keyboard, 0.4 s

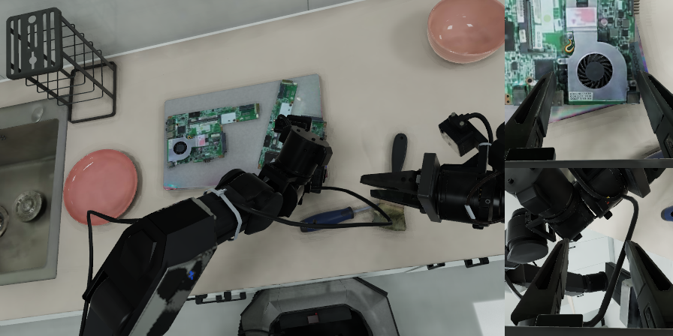R 77 521 149, -89 37 26, 36 93 -11, 43. L -33 671 246, 14 82 56, 97 0 -24, 67. Camera 720, -17 93 34, 98 18 0

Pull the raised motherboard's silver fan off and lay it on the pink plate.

R> x1 L> d1 f8 w1 x1
